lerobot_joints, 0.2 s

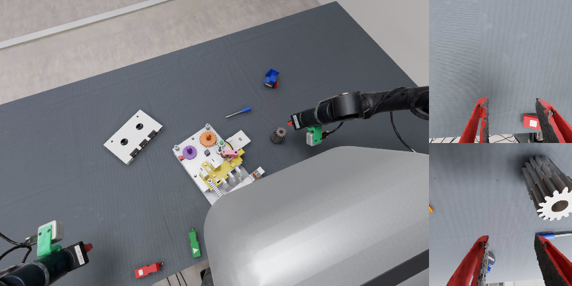R joints 23 110 -42 -39 -73 -102, 377 -331 109, 38 5 -93, 5 100 7, 36. L joints -34 84 -34 14 71 -51, 258 407 176, 24 -10 -97, -3 -99 10, 36. Camera 169 76 773, 34 -15 -93, -40 -91 0
{"right_j1.pos": 22.7, "right_j2.pos": 109.9, "right_j3.pos": -41.6, "right_j4.pos": -39.3, "right_j5.pos": -73.1, "right_j6.pos": -101.8, "right_grip.pos": 36, "left_j1.pos": -34.4, "left_j2.pos": 83.5, "left_j3.pos": -34.0, "left_j4.pos": 13.8, "left_j5.pos": 71.0, "left_j6.pos": -50.6, "left_grip.pos": 37}

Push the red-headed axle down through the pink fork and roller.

{"right_j1.pos": 22.0, "right_j2.pos": 104.6, "right_j3.pos": -48.6, "right_j4.pos": -36.6, "right_j5.pos": -71.8, "right_j6.pos": -97.6, "right_grip.pos": 36, "left_j1.pos": -34.4, "left_j2.pos": 83.5, "left_j3.pos": -34.0, "left_j4.pos": 13.8, "left_j5.pos": 71.0, "left_j6.pos": -50.6, "left_grip.pos": 37}
